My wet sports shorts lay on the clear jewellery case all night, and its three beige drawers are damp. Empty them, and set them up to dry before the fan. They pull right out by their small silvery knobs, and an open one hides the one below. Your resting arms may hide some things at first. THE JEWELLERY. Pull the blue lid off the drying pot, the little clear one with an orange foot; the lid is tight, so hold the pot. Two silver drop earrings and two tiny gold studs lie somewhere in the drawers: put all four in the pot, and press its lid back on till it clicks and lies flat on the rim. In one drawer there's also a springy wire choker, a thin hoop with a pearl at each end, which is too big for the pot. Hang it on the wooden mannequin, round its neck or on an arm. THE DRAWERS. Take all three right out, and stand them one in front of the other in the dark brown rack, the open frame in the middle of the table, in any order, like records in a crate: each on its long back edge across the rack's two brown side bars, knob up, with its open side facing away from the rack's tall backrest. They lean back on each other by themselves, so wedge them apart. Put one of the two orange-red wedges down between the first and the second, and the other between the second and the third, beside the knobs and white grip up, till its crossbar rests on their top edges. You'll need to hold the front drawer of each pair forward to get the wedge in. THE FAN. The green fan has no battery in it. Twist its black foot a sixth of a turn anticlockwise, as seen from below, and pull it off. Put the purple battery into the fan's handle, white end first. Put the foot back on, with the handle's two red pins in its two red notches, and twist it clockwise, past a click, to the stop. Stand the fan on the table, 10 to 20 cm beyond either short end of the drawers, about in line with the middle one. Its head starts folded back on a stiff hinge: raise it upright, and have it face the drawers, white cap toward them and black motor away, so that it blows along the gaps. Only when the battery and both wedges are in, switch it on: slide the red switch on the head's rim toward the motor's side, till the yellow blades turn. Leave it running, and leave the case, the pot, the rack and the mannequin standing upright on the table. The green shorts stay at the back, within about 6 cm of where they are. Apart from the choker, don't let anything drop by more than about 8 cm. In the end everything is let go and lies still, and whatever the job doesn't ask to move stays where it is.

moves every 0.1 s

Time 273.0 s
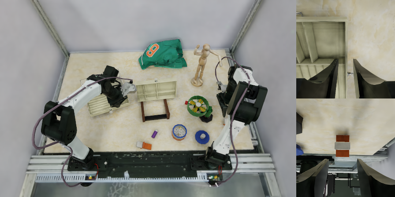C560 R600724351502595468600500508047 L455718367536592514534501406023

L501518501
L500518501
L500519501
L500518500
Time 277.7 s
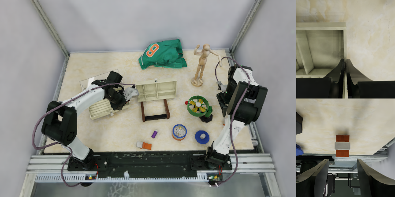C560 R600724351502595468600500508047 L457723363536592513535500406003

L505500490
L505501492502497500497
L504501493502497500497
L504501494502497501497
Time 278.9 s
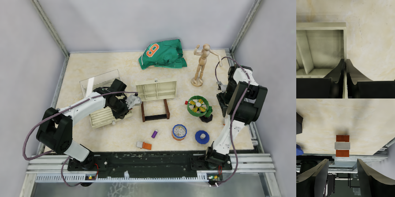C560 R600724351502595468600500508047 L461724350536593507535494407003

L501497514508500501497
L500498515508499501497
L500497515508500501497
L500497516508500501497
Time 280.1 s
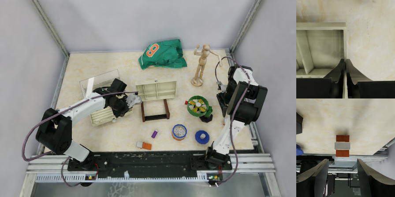C560 R600724351502595468600500508047 L461723354535593514536501407003

hold
R500507496 L494501495
R501514492 L487502489
R502522491501501500500 L481503484
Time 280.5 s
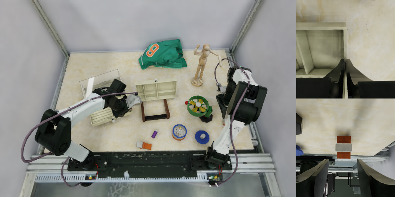C560 R599726348502594466600501507047 L460723353535592514535501406003

R504526494504501499500 L476504479
R505524495504501498500 L475505479
R504522493503501499500 L475507477
R504514497503500499500 L475508475496501499497
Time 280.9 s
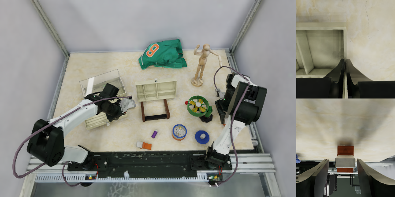C560 R599733344501593464600501505047 L453723348535592518535504407003

R504507501504500499500 L476508474495501499497
R504503504504499499500 L476509474495500499497
R503501504503499499500 L478509475495499500497
R503500502 L484509479495500500497
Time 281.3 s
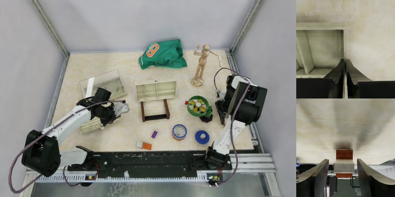C560 R599734344501594466600501505047 L445724344535592519537505407003

R502500502 L489511483495500499497
R502500501 L493513486495500499497
L495517488495499499497
L498517493497499498497
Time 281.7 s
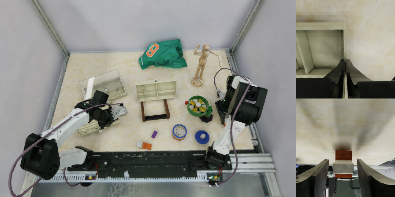C560 R600734345501594467600501506047 L443727341534592517537503407003

L501514497
L501513498
L501513497497500498497
L500514495496500498497
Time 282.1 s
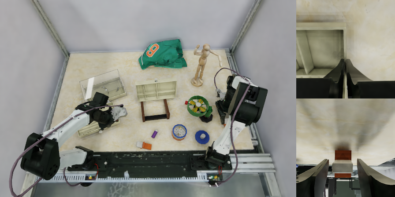C560 R600734345502595467600500506047 L443729341535592518537504407003

L500515493495499499497
L500514493495499499497
L500512493495499499497
L500509494496499499497
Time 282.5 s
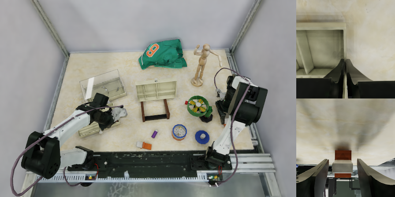C560 R600734345501595467600500506047 L443731341535592518537504407003

L500508494496499499497
L500508493496499499497
L500508493495499499523
L500507494496499499523
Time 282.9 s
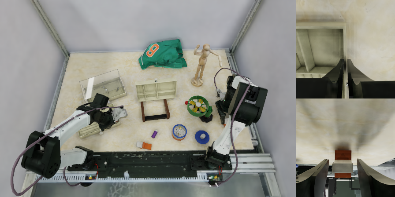C560 R600734345501595467600500506047 L442732341535592517537503407015

L501505495496499499520
L501503496497500499500
L501502496
L501501496
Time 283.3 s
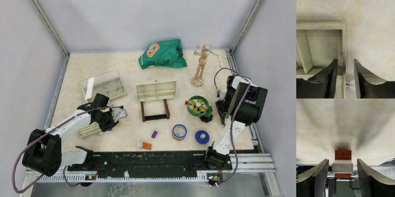C560 R600734345501595467600500506047 L443733340535592515537501407025

L500501497
L500501497
L500500498
hold
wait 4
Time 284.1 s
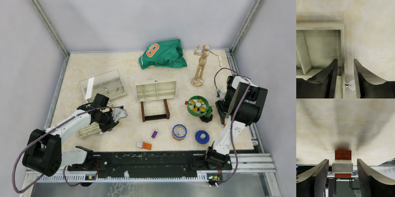C560 R600734345501595467600500506047 L443733340535592514537500407025

L499499499498500505500
L499498499496499510500
L494496500494497518500
L488493504495495524500
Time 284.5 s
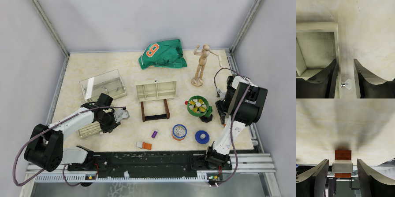C560 R600734345501595467600500506047 L443734338528596508536497407025

L486493505496495525500
L486494504496496525500
L487497502495497524500
L488497503496498523500
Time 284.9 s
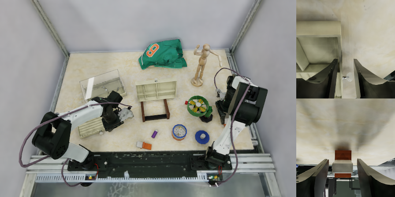C560 R600734345502595467600500506047 L442734338507600501538498407025

L491500503496499520500
L494501503496501518500
L495499503498501513500
L495497504500501508500
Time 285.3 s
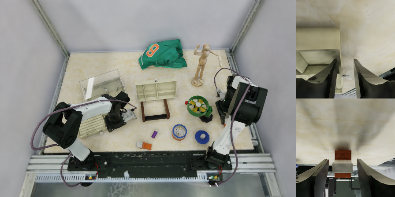C560 R600734345502595467600500506047 L442735338494600495537498407025

L495495504502500505500
L495495504502500504500
L495496504502500504500
L495495504502500504500
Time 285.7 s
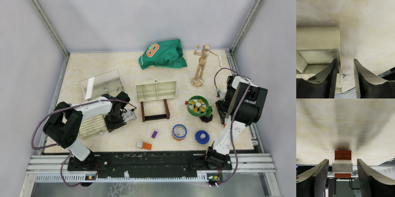C560 R600734345502595467600500506047 L441735338493600495538498407025

L497496504502500503500
L498497503
L499498502
hold
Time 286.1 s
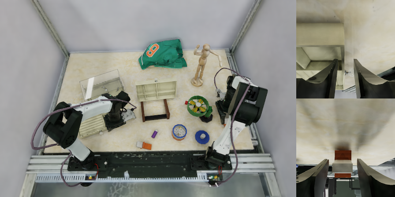C560 R600734345502595467600500506047 L441734339490599496538500407025

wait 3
R500498503 L501500501
R500497505 L500500502
R500496508 L500500503
R500495510 L499500503
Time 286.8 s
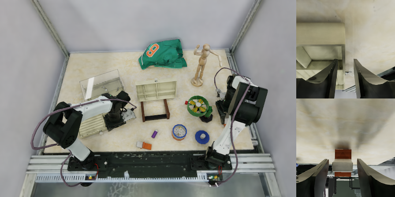C560 R600734345502595467600500506047 L441734339490599497538500407025

R501496510 L499501503
R500499507 L499501502
R499500504499501500460 L499501501499501500474
R499501504499501500460 L499502501499501500474
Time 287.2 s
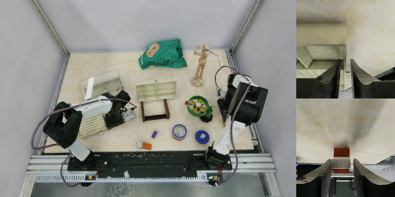C560 R600733346502595468600500506031 L441734340490599497537501407009

R499501504499501500465 L498502500499500500485
R499502504499501500473 L498502500
R499502503499500500473 L498502500
R499501502500500500473 L498502500
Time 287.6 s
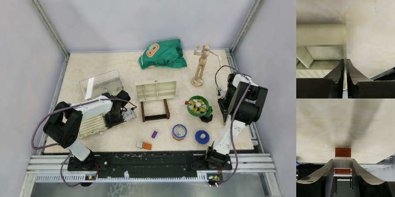C560 R600733346502594467600500505028 L441734340490599497537501407003

R499501502 L499502500
R499501502 L499502499
R499501502
R499501502
R499501502
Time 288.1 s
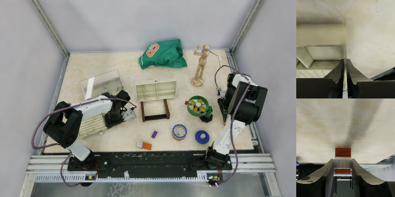C560 R600733347502594467600500505028 L441734340490599497537501407003

R500501502
R500501501
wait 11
R500491501 L500489497
R500481501 L501478494
R500470501 L503463492502498500497
R500460499 L505450490504497500497
R500456497500495498490 L511440493519488499497
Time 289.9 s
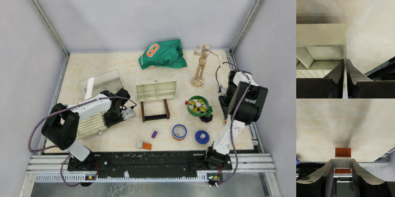C560 R601729350503595470600499505028 L442727339491600497539501408003

R502455495502490495490 L515436495531481499497
R507460506510479487490 L518436500540477494497
R513466518517470480490 L519437509544476490497
R510468524522467477490 L519438519544475483497
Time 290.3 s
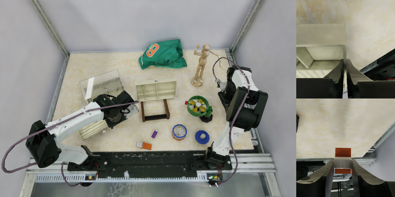C560 R601720353516597483597487521028 L449711337497596528552526418003

R505471529524469476490 L520438525543475479497
R497468535528474478490 L522438532542476473497
R491464542531478480490 L525435538542477469497
R481460545537490487490 L528431543543478464497
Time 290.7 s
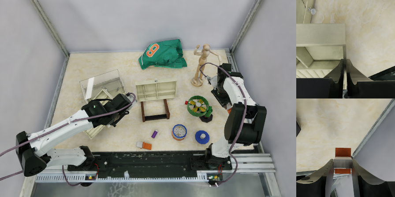C560 R597713362533593515585464539028 L454698342506582557571536440003

R474457547542500493490 L529426546544479461497
R469456542544509501490 L529422545544480458497
R467457538545515508490 L527422543543480456497
R466457532542516514490 L522427537539478456497
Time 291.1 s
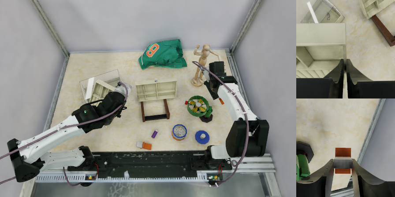C560 R585703374532582548586454522028 L461683353517554582589527464003

R466457528540515519490 L519430533535475454497
R456455527534509526490 L521434528529473449497
R446453527530503533490 L522437524524472443497
R438455522518497535490 L525445521519474440497
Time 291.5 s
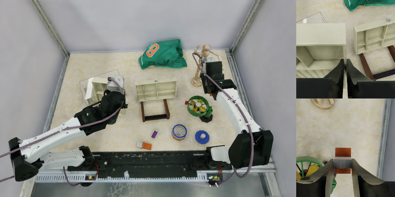C560 R572694380519572567595471505028 L467672360512529595599497488003

R434455518508493535490 L528452519515476438497
R446455516504493528490 L529457518512478437497
R459469511499494520490 L530459517511480435497
R477487503497497512490 L531458516510482433497
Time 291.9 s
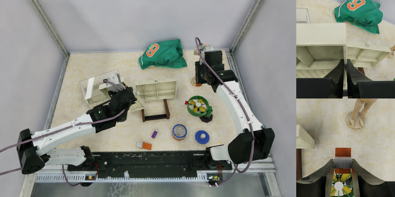C560 R558682386497570572599495509028 L475672366503522597589456507003

R487494499498498507490 L533456516511484432497
R494494498500499504490 L532457515510485431497
R496491499 L532459515510486431497
R497490500 L530464515509488434497
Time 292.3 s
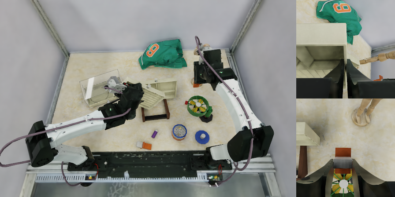C560 R556683385494572569599499510028 L484673371499521598558420517003

R498489501503500501490 L530467515508490436497
R498489502503500501490 L527473513508492443497
R499490502503500501490 L524477513508493449497
R500493501 L520483510508495457497
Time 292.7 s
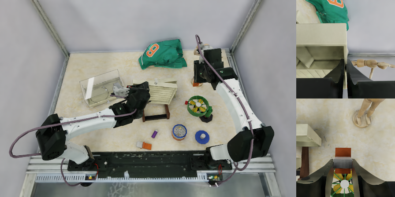C560 R555681386493571570600500510028 L492677375499522598524405522003

R500496500 L516490508508496464497
R500497500 L511500505507498472497
R500497500 L508509504506499478497
R500497500 L505513503505499483497
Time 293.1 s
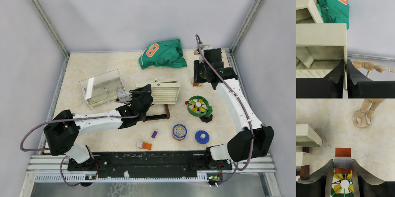C560 R555681386493571570600500510028 L494688377499523597512403523003

R501497500 L503512503505499485497
R500498500 L504496502506499485497
L505485500506500486497
L505481499505500488497
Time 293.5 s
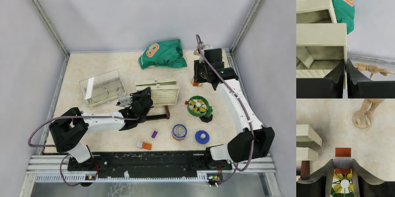C560 R555680386493570571600500510028 L494693378498523597508403523003

L504481499505500489497
L504481499505500489497
L505480498505500489497
L504481499505500490497
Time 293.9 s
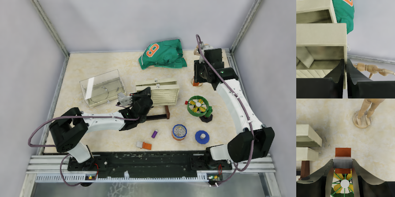C560 R555680386493570571600500510028 L494693378499522597506403522003

L504481499505500491497
L502484500504500492497
L501487499503500495497
L501491499502500497497
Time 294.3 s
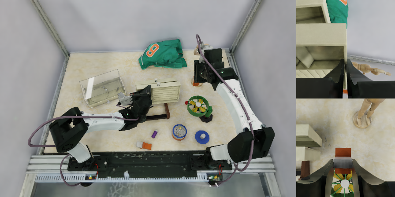C560 R555680386493570571600500510028 L494690378500519598500402519003

L500493498
L500495498
L499497499
hold
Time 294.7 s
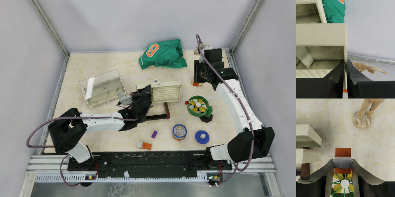C560 R555680386493570571600500510028 L495688378501518598498402518003

hold
L499502500
L499502500
L499502500
L499502500
L499502500
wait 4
R491497505499498497490 L499509500
R481493511499496494490 L499516499
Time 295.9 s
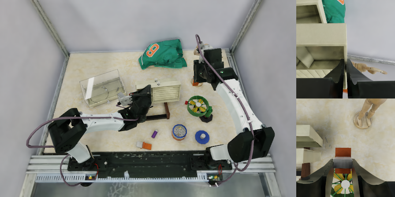C560 R553679386492570571599500512028 L494689377500518598499402518003

R471490521500495490490 L499517499499500499497
R471493527501497486490 L501515500
R476498528501499482490 L503513501
R476503522497504489490 L504514501
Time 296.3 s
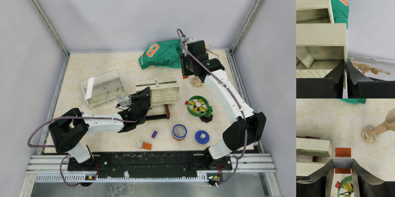C560 R540675395492568573598492519028 L493692377500519598499402519003

R474505516494507496490 L503515501
R472508511491510503490 L504516500
R483509504492510503490 L503512500
R483513497488510502490 L504508501
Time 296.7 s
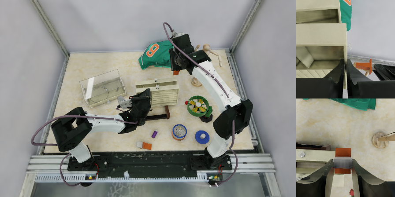C560 R529675400492570571599495516028 L493696376500519598500402519003

R484514491486508500490 L503505501
R481513491486507500490 L503505501
R483516488486506498490 L503505501
R490517487486506497490 L503506501
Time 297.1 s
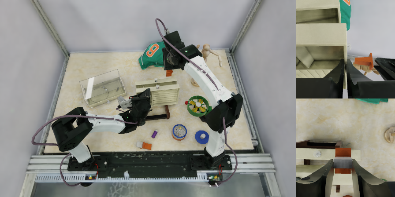C560 R520676400491576565599501513028 L493696377500519598498402519003

R495515489489505496490 L503506501
R499513491491504496490 L502503501
R500512492492503496490 L501502500
R500510494494502496490 L501502500
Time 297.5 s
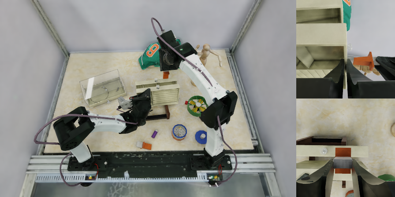C560 R516677398492579561599502511028 L494696377499518598497402518003

R499510495494501496490 L502502500
R498511494494501495490 L501502500
R498510495494500496490 L501502500
R501510495495501496490 L501502500
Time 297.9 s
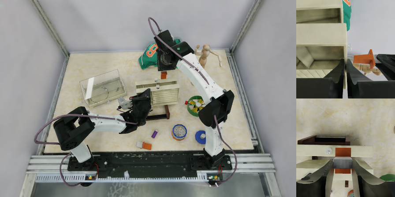C560 R514678398491580559599502512028 L494696377499518598497402518003

R505510495495501495490 L501502500
R507509496496501496490 L501502500
R506508496496501496490 L501502500
R506508496496501496490 L501502500
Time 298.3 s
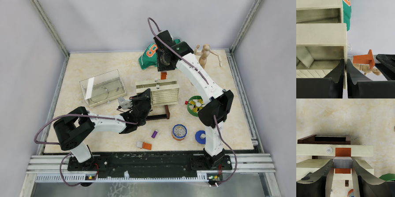C560 R514678398491581559599502512028 L494696377499518598497402518003

R506508497496501496490 L501502500
R506508497497501496490 L501502500
R505506498498501497490 L501502499
R504503499 L501502500
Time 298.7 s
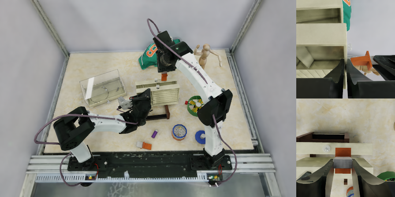C560 R514680397493582556599500511028 L494696377499518598497402518003

R503502500
R503501500
hold
hold
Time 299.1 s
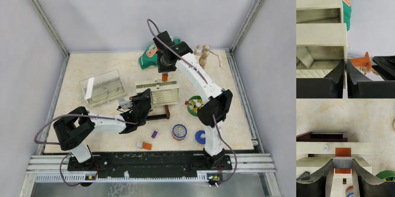C560 R515680397495583556599499511028 L494696377499518598497402518003

hold
hold
R500510498
R500520495
R499526495501500501490
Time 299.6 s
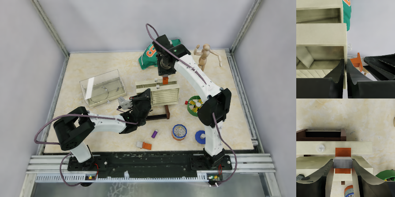C560 R516688395498586551599496511028 L494696377499518598497402518003

R496514497506500504490
R492495503510501507490
R491487505512501508490
R492492504509500506490
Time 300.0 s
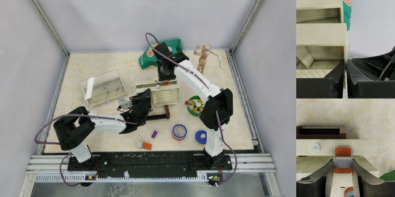C560 R516694393498585552599496511028 L494696377499518598497402518003

R494496503507500505490
R495495503506500504490
R495498502505500503490 L499501501498500501497
R495501501504500503490 L499502503497500501497
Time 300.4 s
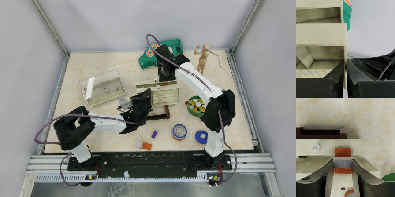C560 R516694393497584555599497510028 L494696377499519598498402519003

R496503500503500503490 L499502504495500500497
R496506499 L500503504495501500497
R496506499 L500503502495501500497
R496505499 L500502501497501500497
